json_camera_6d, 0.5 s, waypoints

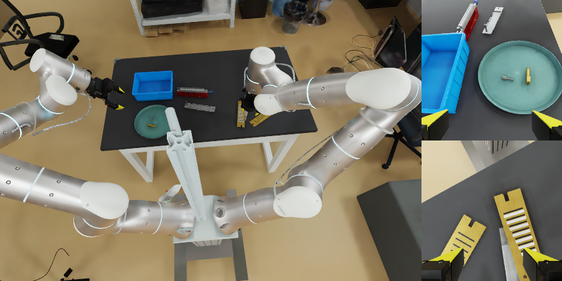R 212 -162 1188, 2 49 87, -92 -33 21, 63. L -465 -216 1125, 51 25 83, 11 93 -34, 85. Camera 1036, -2 -48 -88
{"right": {"position": [0.212, -0.162, 1.188], "rotation": [-0.394, 0.807, -0.440, -0.919, -0.334, 0.211], "gripper": 0.063}, "left": {"position": [-0.465, -0.216, 1.125], "rotation": [0.855, -0.264, -0.446, 0.108, 0.932, -0.345], "gripper": 0.085}}

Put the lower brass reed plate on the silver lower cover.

{"right": {"position": [0.170, -0.159, 1.188], "rotation": [-0.095, 0.872, -0.481, -0.995, -0.071, 0.067], "gripper": 0.064}, "left": {"position": [-0.465, -0.216, 1.125], "rotation": [0.854, -0.266, -0.446, 0.110, 0.932, -0.346], "gripper": 0.085}}
